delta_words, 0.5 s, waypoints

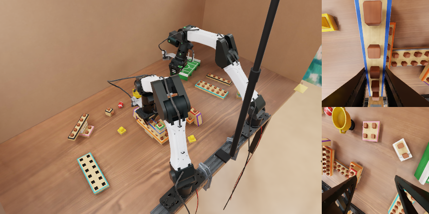R 81 791 1065, -26 94 -21, 39 30 87, 81. L -54 837 748, 1 100 3, 76 -2 65, 31. Camera 912, 0 70 71, 100 0 0

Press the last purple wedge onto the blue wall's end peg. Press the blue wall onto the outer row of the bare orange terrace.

R right 81 down 22 away 95 tipaway 14 cw 7 tipright 12 L left 3 down 3 near 3 tipnear 1 ccw 1 tipleft 2 close 12
